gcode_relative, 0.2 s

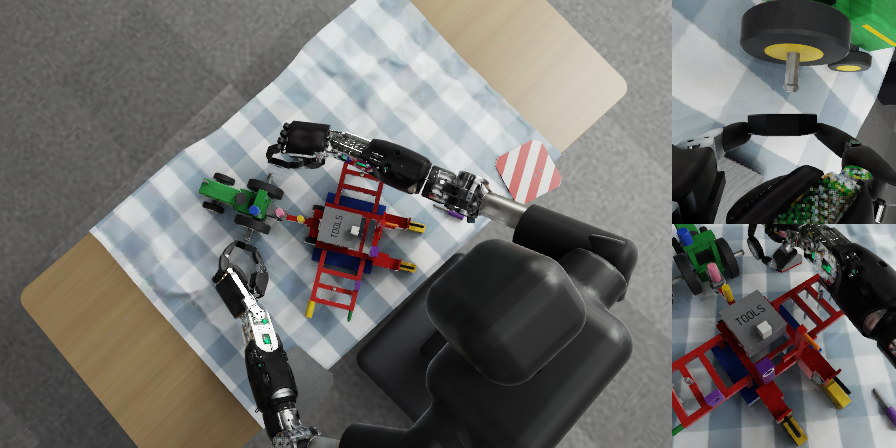R 559 26 48, 33 57 -76, 67 42 61, 47, tips 15 14 146, -2 85 141, -2 40 81, -17 39 79, -33 39 78. L 472 220 42, 57 -78 -25, 75 37 54, 47, tips 7 16 147, 22 86 138, 14 40 79, 28 40 75, 44 41 72. Camera 292 112 1104, 7 -7 -99, -70 -72 0

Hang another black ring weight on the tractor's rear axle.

T1 G91 G1 X0.6 Y1.5 Z-0.1 A0.3 B0.5 C0.1 S30.9
T2 G91 G1 X0.0 Y0.0 Z0.0 A0.0 B0.0 C0.0 S31.6
